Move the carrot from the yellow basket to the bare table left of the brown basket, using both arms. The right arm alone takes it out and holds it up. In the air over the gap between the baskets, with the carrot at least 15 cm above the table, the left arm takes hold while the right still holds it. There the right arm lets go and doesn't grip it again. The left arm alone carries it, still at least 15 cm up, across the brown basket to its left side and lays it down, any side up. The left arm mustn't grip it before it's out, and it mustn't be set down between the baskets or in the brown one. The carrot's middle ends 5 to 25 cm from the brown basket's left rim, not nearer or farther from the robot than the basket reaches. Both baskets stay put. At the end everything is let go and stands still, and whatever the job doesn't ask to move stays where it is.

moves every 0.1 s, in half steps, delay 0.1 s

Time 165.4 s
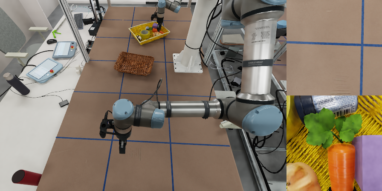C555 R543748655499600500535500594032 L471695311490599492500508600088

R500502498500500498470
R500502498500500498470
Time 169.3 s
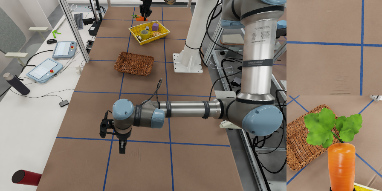C555 R496670575475594477433500574030 L471695311490599492500508600088

R496496496
R496498498
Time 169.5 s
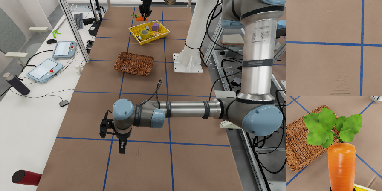C555 R496670575475594477433500574030 L471695311490599492500508600088

hold
hold
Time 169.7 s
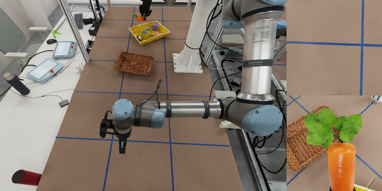C555 R496669575475594477433500574030 L471695311490599492500508600088

hold
L493500507
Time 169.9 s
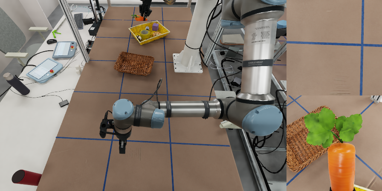C555 R496669575475594477433500574030 L471695311490599492500508600088

L474496527502498500500
L447494559504494500500
L413490603506490499500
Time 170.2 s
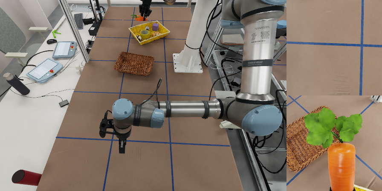C555 R496669575474594477433500574030 L470695312490599492500508600088

L382486652510484499500
L354482704512480497500
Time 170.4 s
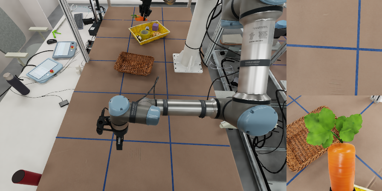C555 R496669575474594477433500574030 L466694317490599493498507600088

L381486672510484497500
L371482715512482495500
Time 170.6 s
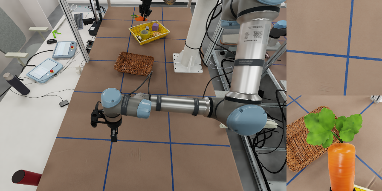C555 R496669575474594477433500574030 L455693331491599495493504600088

L366480762516478495500
L394484719514482495500
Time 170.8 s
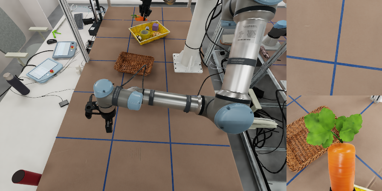C555 R496669575474594477433500574030 L448692343492600497490502599088

L389480778515478493500
L423484712511484493500
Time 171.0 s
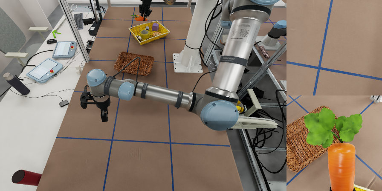C555 R496669575475594477433500574030 L440691358493600500485499599088

L419478777513478491500
L444482716509484493500
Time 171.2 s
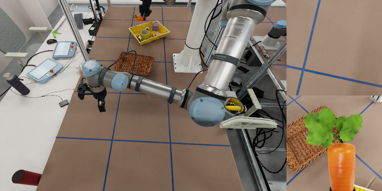C555 R496669575475594477433500574030 L435690373495600503482496598088

L443474791513478489500
L461480729511484491500
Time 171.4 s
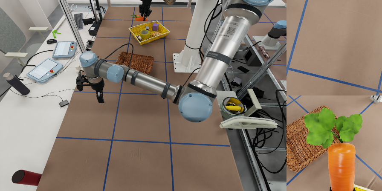C555 R496669575475594477433500574030 L431689387496600505477494597088

L468470806515478487500
L480476739511482489500
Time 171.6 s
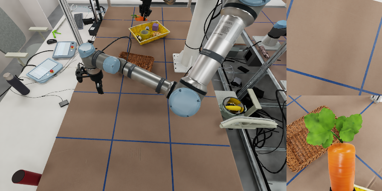C555 R496669575475594477433500574030 L429687400498600507474493596088

L495464816513476485500
L503470747509482487500
